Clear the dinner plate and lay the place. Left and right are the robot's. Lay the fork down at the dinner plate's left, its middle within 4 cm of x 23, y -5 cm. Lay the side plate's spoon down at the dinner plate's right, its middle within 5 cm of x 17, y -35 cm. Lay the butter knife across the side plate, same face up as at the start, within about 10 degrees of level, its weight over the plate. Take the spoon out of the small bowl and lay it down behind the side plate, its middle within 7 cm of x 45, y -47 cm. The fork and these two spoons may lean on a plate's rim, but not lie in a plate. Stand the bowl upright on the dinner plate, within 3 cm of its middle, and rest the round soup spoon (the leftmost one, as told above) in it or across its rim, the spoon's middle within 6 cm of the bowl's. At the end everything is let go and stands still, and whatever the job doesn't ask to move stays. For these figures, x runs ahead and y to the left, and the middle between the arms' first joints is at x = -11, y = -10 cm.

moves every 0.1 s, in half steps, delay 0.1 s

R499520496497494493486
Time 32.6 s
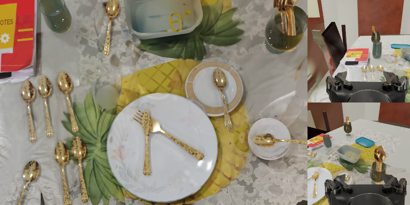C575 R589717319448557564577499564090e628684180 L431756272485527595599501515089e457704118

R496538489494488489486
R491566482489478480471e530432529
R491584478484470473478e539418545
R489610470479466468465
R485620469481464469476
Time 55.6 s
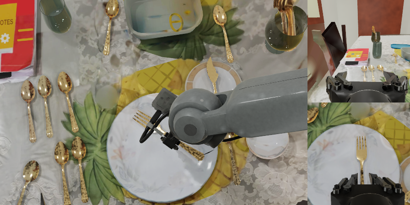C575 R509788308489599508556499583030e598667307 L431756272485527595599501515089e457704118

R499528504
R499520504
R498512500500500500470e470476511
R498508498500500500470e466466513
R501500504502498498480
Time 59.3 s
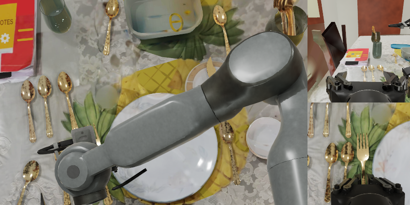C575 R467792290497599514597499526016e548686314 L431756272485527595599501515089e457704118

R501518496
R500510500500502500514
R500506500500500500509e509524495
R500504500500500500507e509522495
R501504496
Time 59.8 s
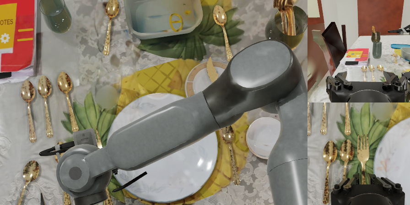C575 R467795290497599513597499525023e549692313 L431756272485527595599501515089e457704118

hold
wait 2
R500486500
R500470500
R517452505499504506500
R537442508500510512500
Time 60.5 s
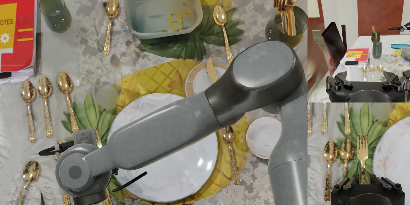C575 R468792289497599513597500524024e553692313 L431756272485527595599501515089e457704118

R580452517499514516500
R610462522499514518500
R635478528500516512500
R640486527500514510500
R640492523499510508500
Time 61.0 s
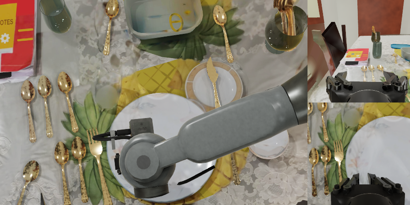C575 R489782293485598513598513515024e584685310 L431756272485527595599501515089e457704118

R642494523499510504500
R640494525502510502500
R640494523502508502500
R640496523500508502505
R642496525500510500505
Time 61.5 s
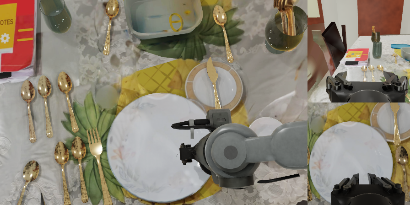C575 R522781298481597514598517511024e621676287 L431756272485527595599501515089e457704118

R642496525502510500505
R638494522502510502500
R640494521500510502500
R642496525500510502500
R633494528502512502500
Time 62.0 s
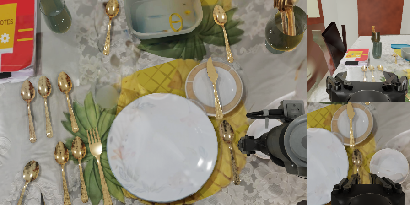C575 R554780302480597514598519509029e642668251 L431756272485527595599501515089e457704118

R627496527502512502500
R596500520502510502500
R572506516502508502500
R534504505e500480488
R516502501e500482502
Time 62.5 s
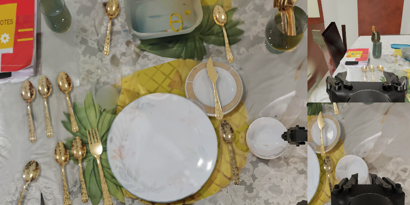C575 R577780307478596517598522503029e645665230 L431756272485527595599501515089e457704118

R500502498
R496502499
R496500501
R496500501
R496498501
R496498501
R496500501
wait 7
R498516500
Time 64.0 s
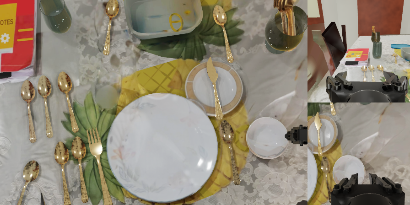C575 R578780307478596517598522503029e645662230 L431756272485527595599501515089e457704118

R498532502
R498540500
R496540499
R496532499
R498524498e497494530
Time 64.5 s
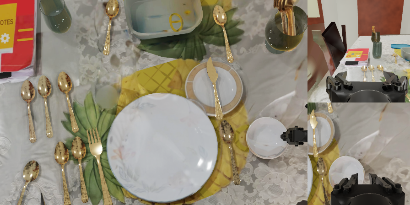C575 R578787308478596517598522502029e645663236 L431756272485527595599501515089e457704118

R500514500500500500471e496490522
R502508498498498498471
R502504498498498498481
hold
hold
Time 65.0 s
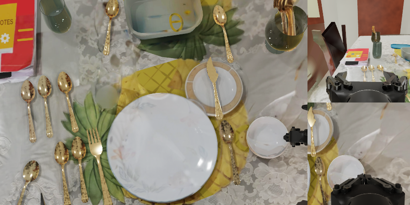C575 R577790308478596516598522503004e644662240 L431756272485527595599501515089e457704118

hold
R500486498
R498470498
R467452501
R443444503
R399450500
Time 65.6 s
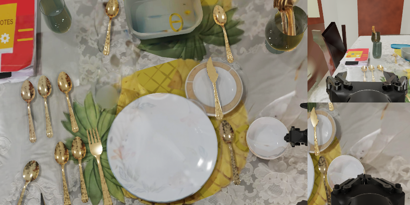C575 R575785307480597515598520502004e644663240 L431756272485527595599501515089e457704118

R372462500
R351474494503496505497
R349482492501494504497
R348490488499494504497
R346494489501494504497
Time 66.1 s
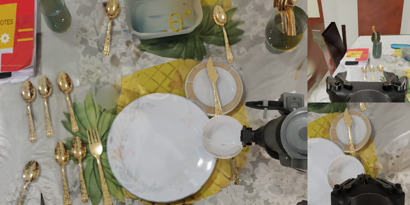C575 R546779306480597516598520500004e639670259 L431756272485527595599501515089e457704118

R352502488501492504497
R361508486500492502497
R400520490
R428528492
R468520497
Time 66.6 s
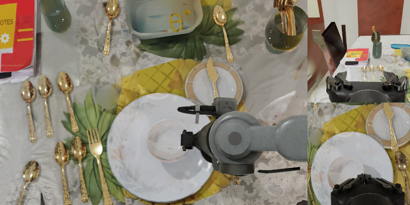C575 R518781304479596516598521502004e622680287 L431756272485527595599501515089e457704118

R488508496e493514503
hold
hold
R499498504
R499496504
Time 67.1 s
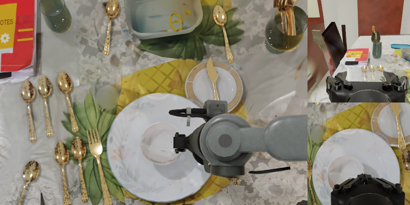C575 R515783303478596515598521503004e618683290 L431756272485527595599501515089e457704118

hold
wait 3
R500508500
R498518500
R501524496
R499524494
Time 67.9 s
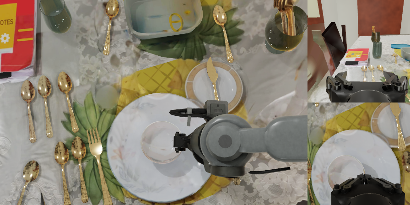C575 R515785304478596516598522503004e618684290 L431756272485527595599501515089e457704118

R499518496
R499514496
R498508498500500500523
R498506498500500500523
R498504498500500502519
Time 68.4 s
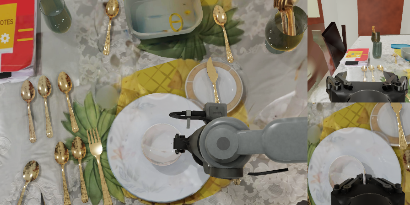C575 R515788304478596516598521503014e618685290 L431756272485527595599501515089e457704118

R499504496500500502505
R503504496
R501502496
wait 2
R500488498 L496512501492502501489
R500472498 L493524503484506501489
